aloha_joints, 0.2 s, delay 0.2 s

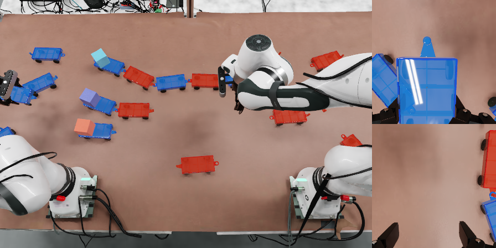R joints -21 -4 67 -139 5 137 -50, 335 -184 175, 0 0 -100, 100 2 0, 89. L joints 125 48 -86 -140 60 128 95, 383 802 125, 7 -4 -100, -98 17 -8, 72. Camera -93 17 1041, 34 1 -94, 0 -100 -1
[2.180, 0.836, -1.506, -2.442, 1.046, 2.230, 1.664, 0.80, -0.374, -0.068, 1.163, -2.419, 0.090, 2.386, -0.867, 0.99]

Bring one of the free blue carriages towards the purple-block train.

[2.099, 0.731, -1.633, -2.458, 0.932, 2.167, 1.528, 0.36, -0.374, -0.067, 1.163, -2.419, 0.090, 2.386, -0.867, 1.00]
